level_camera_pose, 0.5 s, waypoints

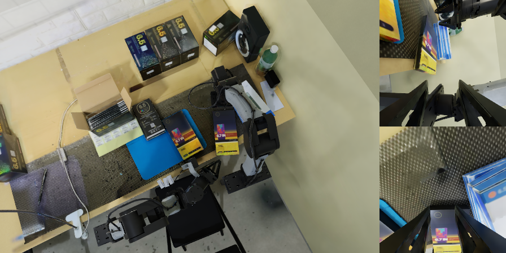R 135 1079 387, -2 100 10, 100 1 8, 46. L 104 1058 105, 62 18 77, 27 -96 1, 56. Camera 1139, -1 97 25, 100 1 0
R534770347498600510600501508046 L526764276562518577527404501056

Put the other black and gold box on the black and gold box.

L526769275561524575533406502057
